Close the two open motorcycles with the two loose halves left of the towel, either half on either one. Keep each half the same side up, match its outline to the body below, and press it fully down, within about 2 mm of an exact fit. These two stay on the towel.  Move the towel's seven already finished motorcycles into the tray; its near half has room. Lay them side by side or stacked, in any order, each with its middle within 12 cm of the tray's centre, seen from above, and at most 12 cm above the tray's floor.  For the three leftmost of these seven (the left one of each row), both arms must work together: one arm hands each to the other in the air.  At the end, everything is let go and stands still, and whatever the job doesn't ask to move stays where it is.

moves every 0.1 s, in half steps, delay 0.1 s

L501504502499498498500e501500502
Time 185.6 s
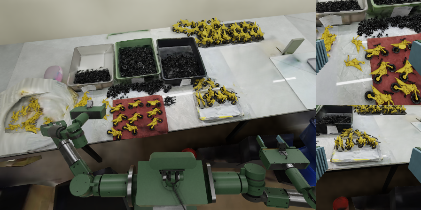C558 R631698323501538593600496501086e702708261 L412710380500563577600500501086e351715343

L505518509494494499500e501498502
L509532518489488496500e506494505
L512544526485480494500e510492510
L513558533482474494500e515490513
L513572536481468495500e517488515
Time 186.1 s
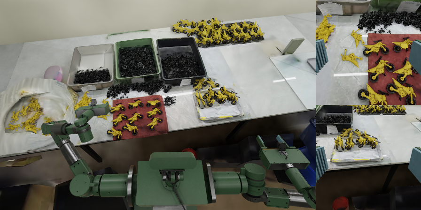C558 R631698323501538593600496501086e702708261 L414717384493570571599495514086e353714345

L508586537479462496500e521486517
L502594539480456498500e523486520
L494600538484452499500e526488520
L486604534491450505500e526488520
L475604530493450508500e529488521
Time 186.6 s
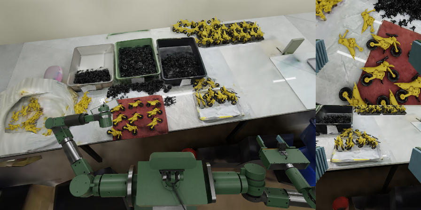C558 R631698323501538593600496501086e702708261 L415740394471580552585496552086e359711350

L466600524496452511500e528490519
L458594520501452514500e528492519
L451588518507456515500e526494518
L449576512509462515500e521496514
L449562507508468517500e520496512
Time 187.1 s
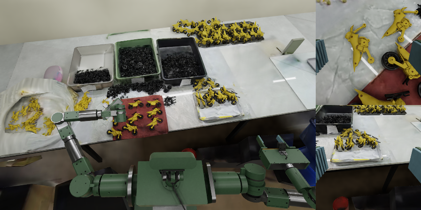C558 R631698323501538593600496501086e702708261 L405764400444575535554501584086e366708355

L455548504508476514500e516498511
L465534504507484509500e509498505
L478522502502490506500e505500504
L489510499e501502502
L495504496
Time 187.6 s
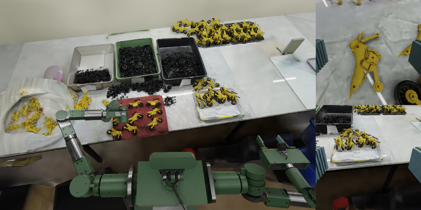C558 R631698323501538593600496501086e702708261 L397773402432567529538500592086e370707357

L498504497
L496504498
L495504496
L498502497
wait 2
L500514497501502502461
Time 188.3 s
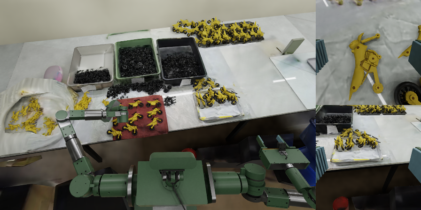C558 R631698323501538593600496501086e702708261 L397773402432567528538499592086e370707357

L499524496501502502461
L499528493500500500476
L500526497500500500494
L500528500
L500530500
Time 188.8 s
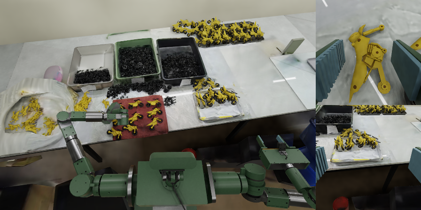C558 R631698323501538593600496501086e702708261 L396779401431567529539500592049e370711357

L499530498
L499520498
L500506500500500500460
L503502500500500500460
L502502499502500499467
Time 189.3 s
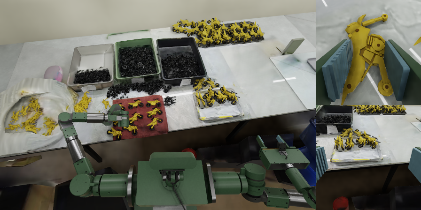C558 R631698323501538593600496501086e702708261 L396783401431566529539500592034e370713358

L500500500502500499467
L501502502500498500467
L501466502
L502430499
L505432504502518499490
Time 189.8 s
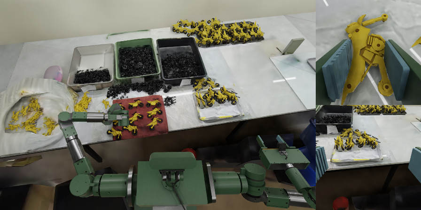C558 R631698323501538593600496501086e702708261 L397780401431567529538500592034e370712357

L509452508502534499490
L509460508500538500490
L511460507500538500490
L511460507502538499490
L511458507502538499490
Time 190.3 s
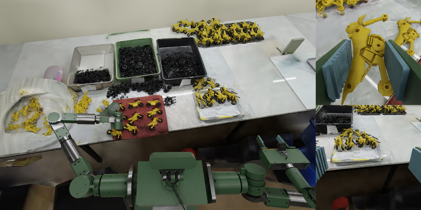C558 R631698323501538593600496501086e702708261 L399767403443567548565500576034e361703351

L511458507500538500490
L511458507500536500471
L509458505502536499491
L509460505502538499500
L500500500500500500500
